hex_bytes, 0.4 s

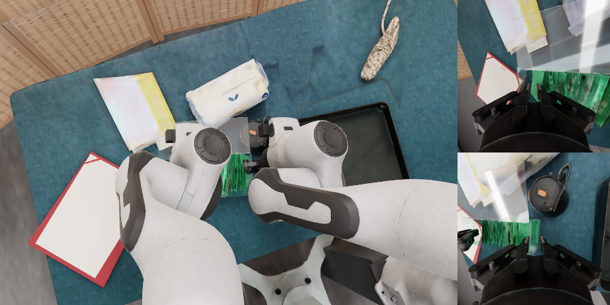R 71 932 141, -34 94 -3, 94 34 8, 24. L -138 922 124, -34 94 -3, 94 34 8, 15. Camera 1022, 0 98 20, 100 0 0

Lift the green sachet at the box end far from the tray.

8048017FF800800800B8F800800800800800800D21
